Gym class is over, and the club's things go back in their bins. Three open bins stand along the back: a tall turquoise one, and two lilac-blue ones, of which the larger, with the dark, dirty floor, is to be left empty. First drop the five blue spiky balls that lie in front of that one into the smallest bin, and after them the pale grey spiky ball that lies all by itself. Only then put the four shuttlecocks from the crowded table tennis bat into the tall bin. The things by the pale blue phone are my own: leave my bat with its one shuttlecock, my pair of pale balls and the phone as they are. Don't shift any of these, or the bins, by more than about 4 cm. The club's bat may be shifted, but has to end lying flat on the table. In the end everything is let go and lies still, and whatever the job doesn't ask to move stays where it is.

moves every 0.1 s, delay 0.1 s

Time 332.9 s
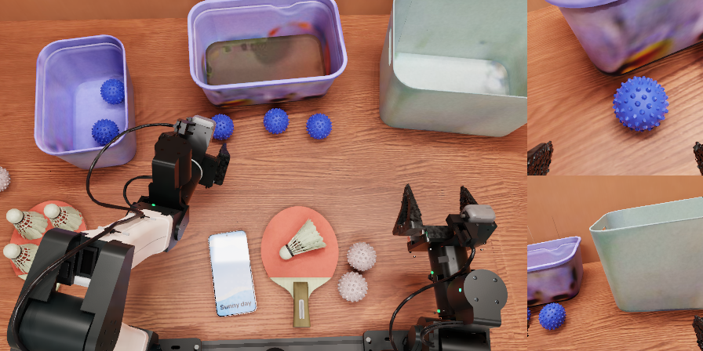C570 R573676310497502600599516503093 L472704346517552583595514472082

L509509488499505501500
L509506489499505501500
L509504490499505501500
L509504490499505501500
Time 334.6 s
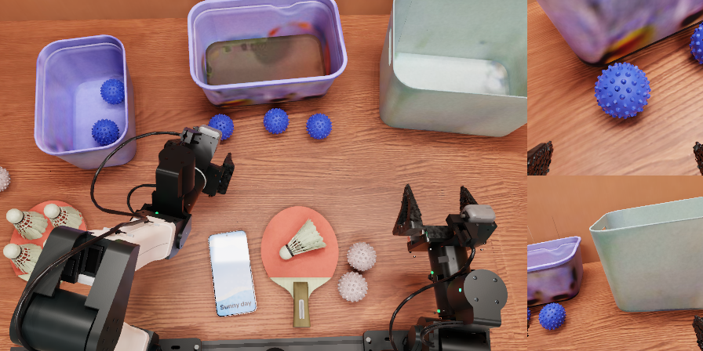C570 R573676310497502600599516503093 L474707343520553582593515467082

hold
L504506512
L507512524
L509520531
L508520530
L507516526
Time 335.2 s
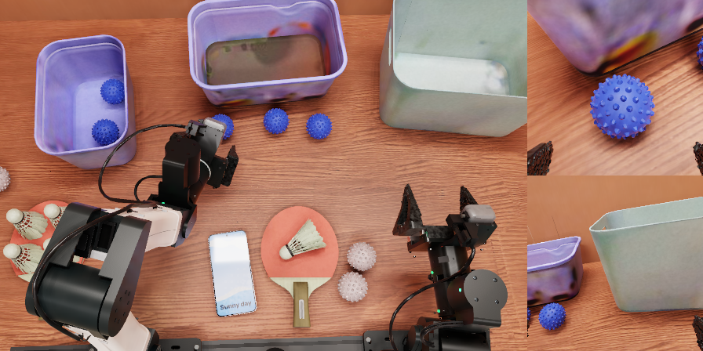C570 R573676310497502600599516502093 L476710349521553582593515467082

L504510518
L503510516
L503510515
L503511516
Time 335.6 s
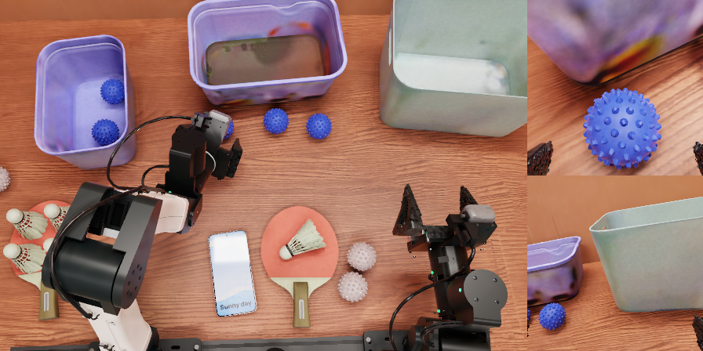C570 R573676310497502600599516502093 L478713354521553582593515467082

L503510514
L502509513
L502509513
L502510512
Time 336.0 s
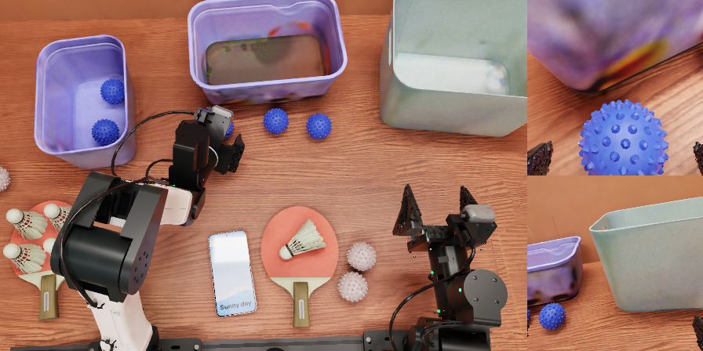C570 R573676310497502600599516502093 L479715357521553582593515467082

L502510512
L501509509499500501494
L501507507499500501494
L500506505499499500489
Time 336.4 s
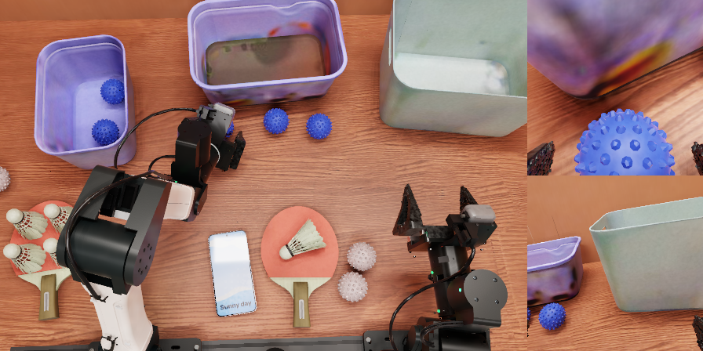C570 R573676310497502600599516502093 L479716359521553582593515467078

L500506505499499500489
L500507504499499500489
L500507504499499501489
L500506503499499501489
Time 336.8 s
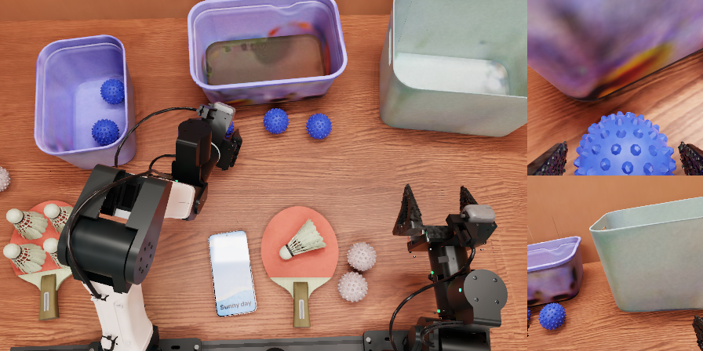C570 R573676310497502600599516502093 L479716360521553582593515467062

L499502503500499500489
L499501502500500500489
L499501500500500500489
L499501500500500500494
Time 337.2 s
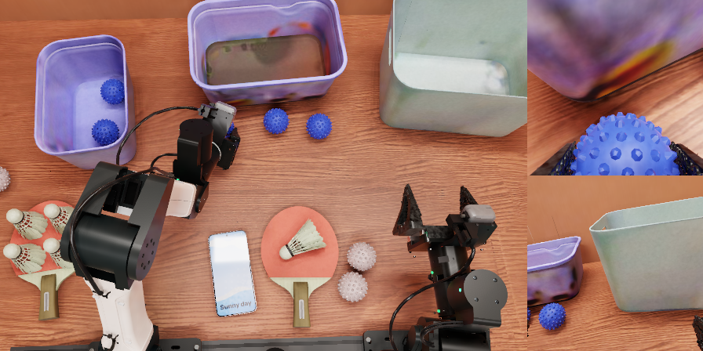C570 R573676310497502600599516502093 L479717361521553582593515467053

L499501500500500500494
L499501500500500500494
L499501500500500500504
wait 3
L494487495498497500500
L489473490496495499500
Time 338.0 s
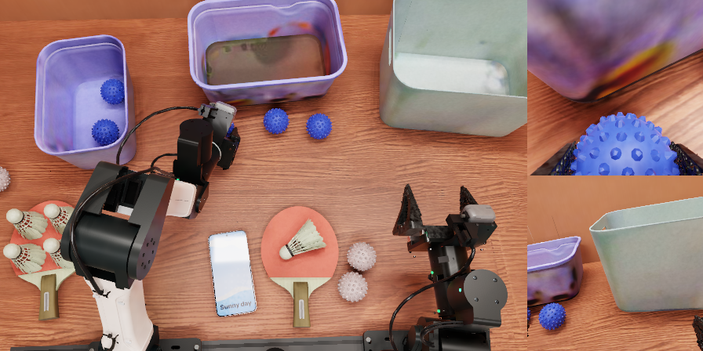C570 R573676310497502600599516502093 L480717361521553582593515467053

L480454485494491498500
L474436486496488495500
L465426491498485494500
L459424498499483493500
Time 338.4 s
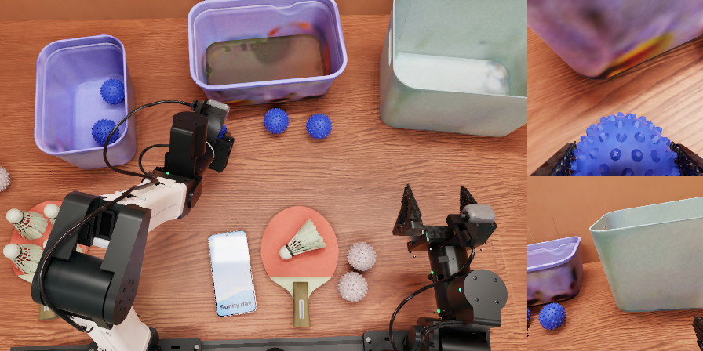C570 R573676310497502600599516502093 L475708354516564575595511470053

L456426503498483493500
L454429503498483492500
L453435504498483492500
L453441503498484491500
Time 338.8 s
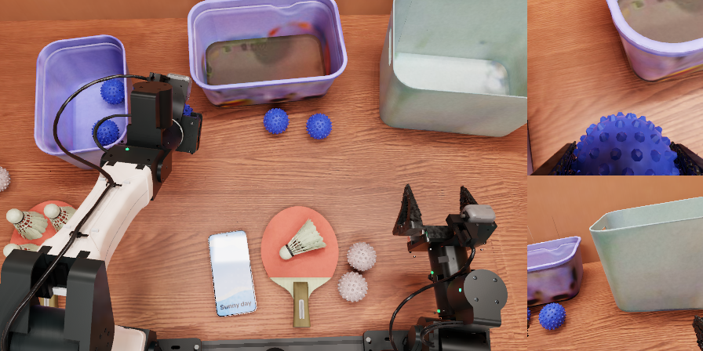C570 R573676310497502600599516502093 L460690353506572570599506486053

L457452502498486491500
L461461501498488490500
L464471500498489490500
L464479501497489490500
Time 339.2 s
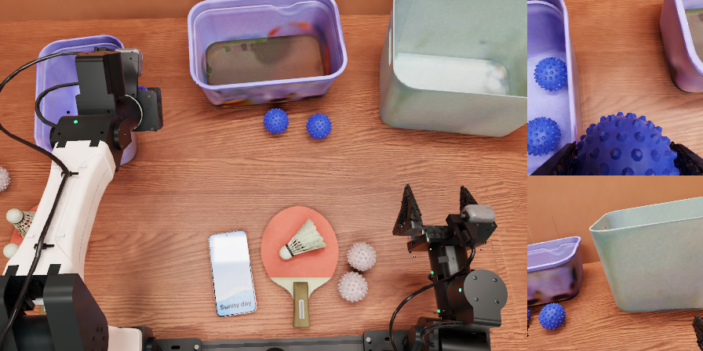C570 R573676310497502600599516502093 L445678353499576565600499502053

L463491500494489490500
L462498500493489490500
L464503500493489490500
L465507500494489490500
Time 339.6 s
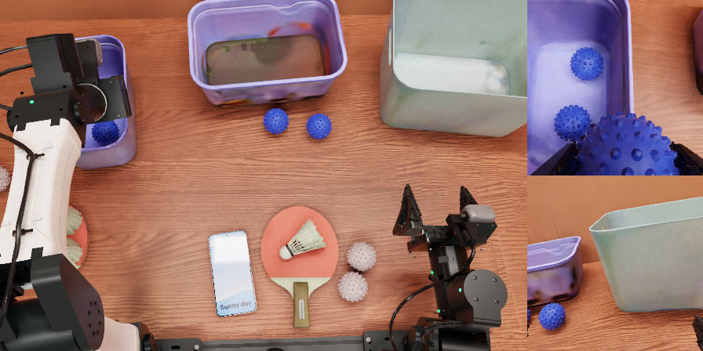C570 R573676310497502600599516502093 L432676353498582558599492515053

L469514501493489491500
L472519501492489492500
L480522501493491494500
L485521500494492495500
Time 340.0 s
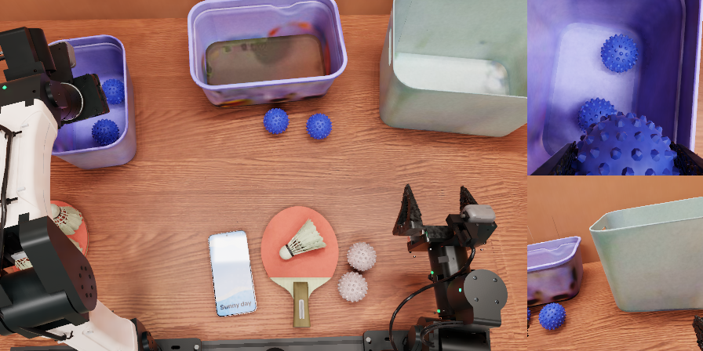C570 R573676310497502600599516502093 L421683354497587549596488527053

L489517500495493497500
L491507500497494498500
L492505499498495499500
L492504499498495499500
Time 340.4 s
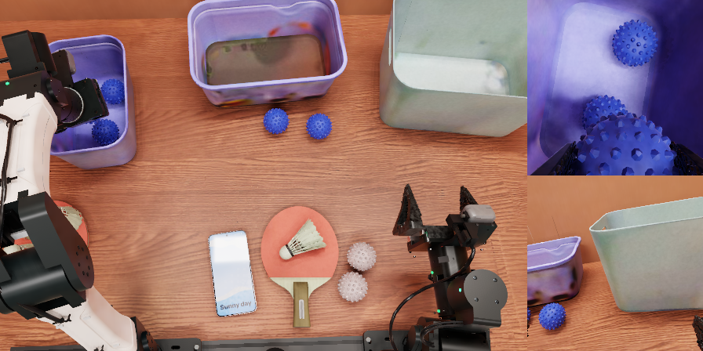C570 R573676310497502600599516502093 L419691354499590543594487531053

L491506499498495500500
L491506499498495500500
L491505498498495500500
L491504499498495500500
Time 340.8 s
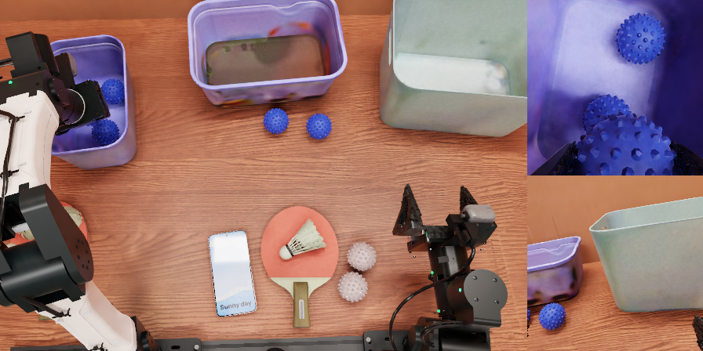C570 R573676310497502600599516502093 L419694354499591540594487533053

L491504499498495500500
L492503499499495501500
L492500498499495501500
L493497498500496500500
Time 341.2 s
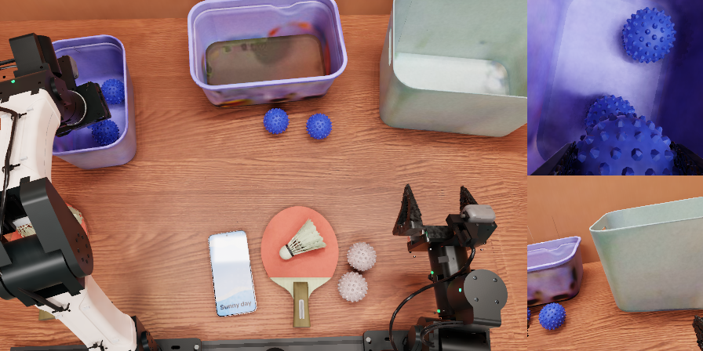C570 R573676310497502600599516502093 L418697355498592538593488534053

L494497499500496500530
L494496499500496500530
L494496499501496500516
L495497498
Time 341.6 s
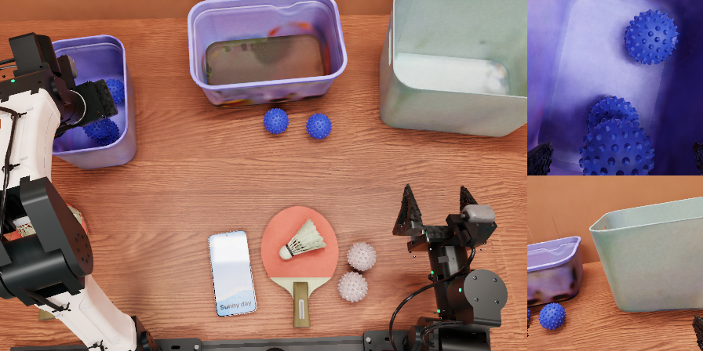C570 R573676310497502600599516502093 L417696355497592538593488536081

L497498498
L499498498
L500498499
L500499499
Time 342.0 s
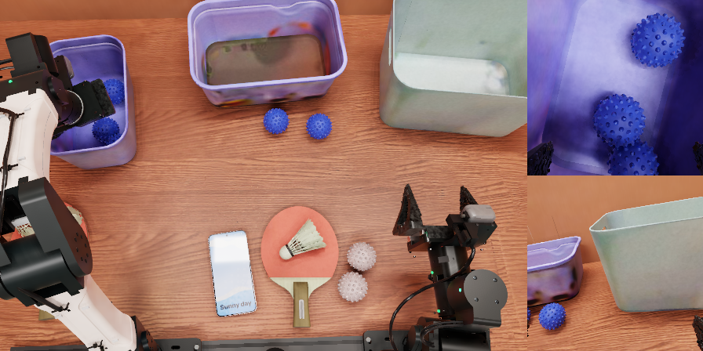C570 R573676310497502600599516502093 L416696355496592538592488538081

L500498499
L500498499
hold
L500498499
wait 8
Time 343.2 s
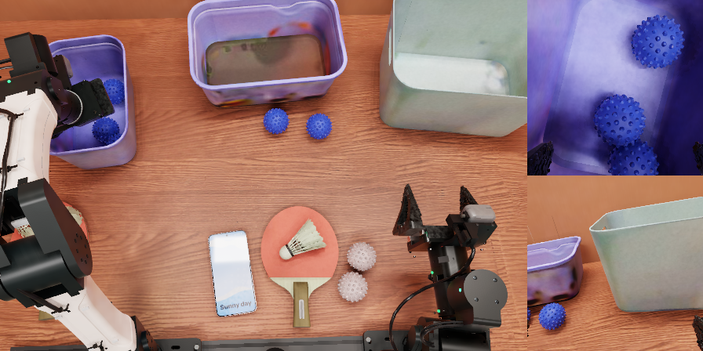C570 R573676310497502600599516502093 L416696355496592539592488538081

L501502499
hold
hold
hold
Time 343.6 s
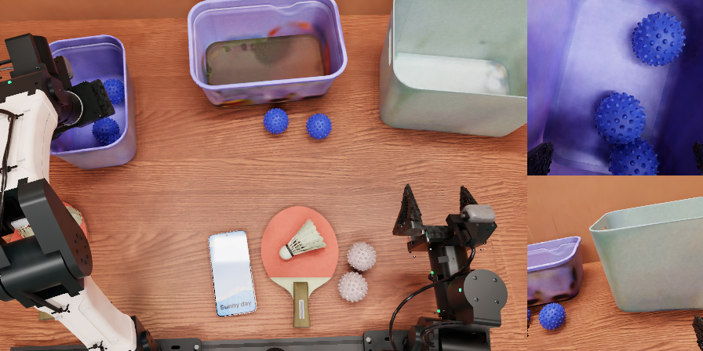C570 R573676310497502600599516502093 L416696354496592538592488538081

hold
L504485498504502500500
L508470496507504499500
L520454495512507500500
L531448495515511501500
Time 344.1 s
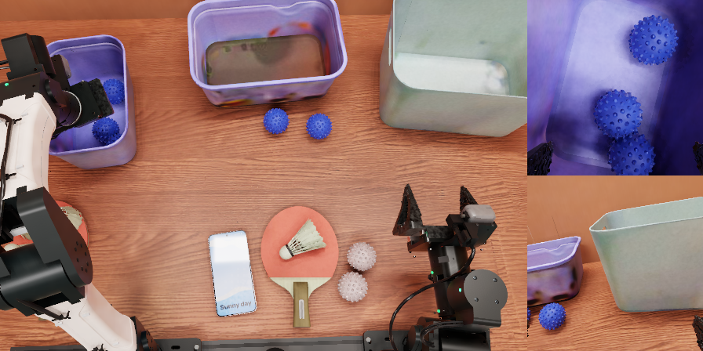C570 R573676310497502600599516502093 L417691353496591542592487537081

L540462495513512502500
L546477500510513503500
L550493500507513504500
L548500500505512505500
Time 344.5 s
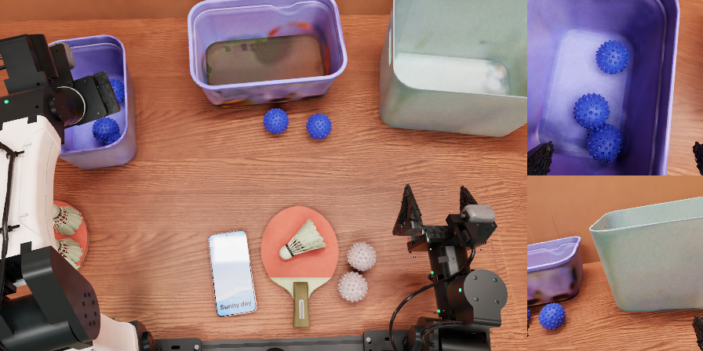C570 R573676310497502600599516502093 L427676351497582557595486526081

L545502498505511506500
L543502499505510507500
L542505499505509508500
L542508499505508508500
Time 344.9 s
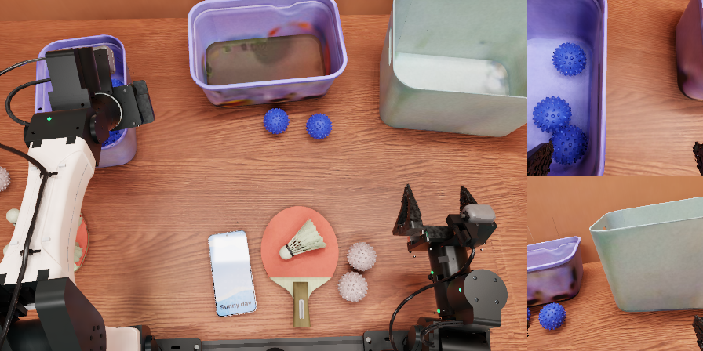C570 R573676310497502600599516502093 L442676351500577563599489513081

L540512498504507507500
L539514497504507507500
L538517498504506506500
L538518497504506505500
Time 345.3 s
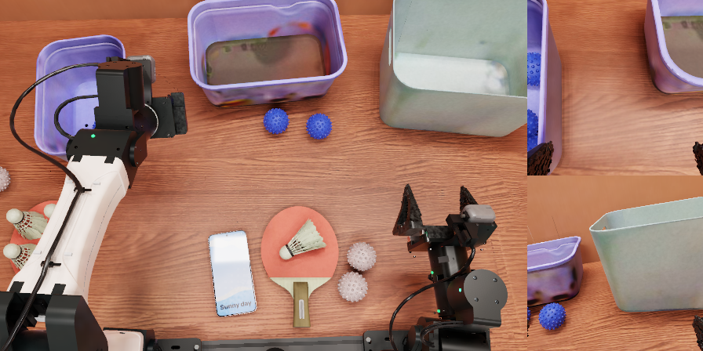C570 R573676310497502600599516502093 L455679350501572569600496503081

L537520497504506505500
L537520497504506504500
L537521496504506504500
L537524496503505504500
